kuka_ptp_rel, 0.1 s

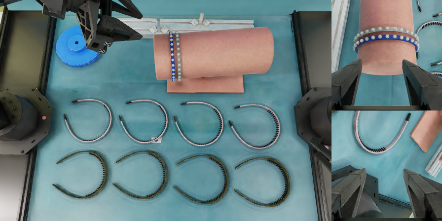R joints 80 -25 52 -32 89 42, -96 -337 152, 46 46 -76, 54 54 65, 43. L joints 34 -17 29 133 -36 -121, 150 75 274, 3 -82 -57, -100 -4 0, 42. Camera -149 2 690, 26 3 -96, 1 -100 -2

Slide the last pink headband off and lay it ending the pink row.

END
